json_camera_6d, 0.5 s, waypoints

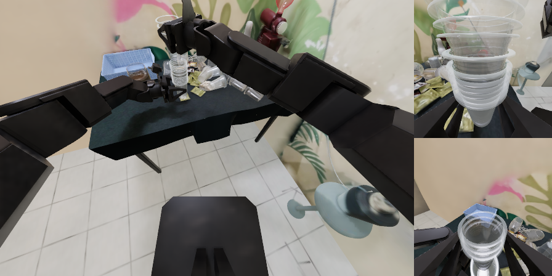R -113 -329 376, -77 -51 39, 64 -66 40, 66. L -109 -227 546, 95 -23 22, 31 82 -48, 53. Base. Camera 454, 1 -51 -86
{"right": {"position": [-0.113, -0.329, 0.376], "rotation": [-0.058, -0.555, -0.830, 0.641, -0.658, 0.395], "gripper": 0.066}, "left": {"position": [-0.109, -0.227, 0.546], "rotation": [0.074, -0.526, -0.847, 0.311, 0.819, -0.482], "gripper": 0.053}, "base": [0.000, 0.000, 0.000]}

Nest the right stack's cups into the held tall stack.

{"right": {"position": [-0.115, -0.314, 0.393], "rotation": [-0.016, -0.548, -0.836, 0.632, -0.653, 0.417], "gripper": 0.059}, "left": {"position": [-0.109, -0.226, 0.546], "rotation": [0.081, -0.530, -0.844, 0.315, 0.817, -0.482], "gripper": 0.046}, "base": [0.000, 0.000, -0.001]}
